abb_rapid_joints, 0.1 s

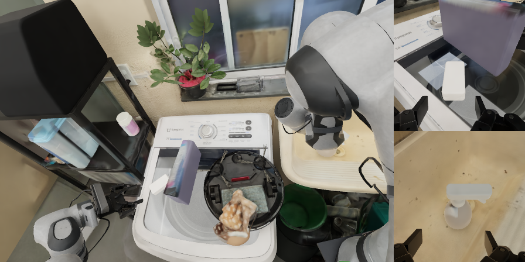R joints 33 31 -37 -140 -65 161 140, 463 -452 192, 12 -57 -81, -97 -23 2, 88. L joints -60 -75 124 -151 32 152 104, 391 361 228, 37 -79 -49, -93 -36 -11, 69. Camera -18 -19 998, 65 8 -76, -16 -96 -23
T_ROB_R: MoveAbsJ [33.2,30.7,-37.0,-139.6,-65.2,161.3,139.7], vmax, fine, tool0;
T_ROB_R: g_MoveTo 88.4;
T_ROB_L: MoveAbsJ [-59.9,-75.4,123.6,-150.7,32.2,151.7,104.1], vmax, fine, tool0;
T_ROB_L: g_MoveTo 69.4;

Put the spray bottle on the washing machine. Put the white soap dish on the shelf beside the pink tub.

T_ROB_R: MoveAbsJ [34.1,35.2,-37.3,-137.4,-65.6,161.9,145.1], vmax, fine, tool0;
T_ROB_R: g_MoveTo 88.2;
T_ROB_L: g_MoveTo 68.8;
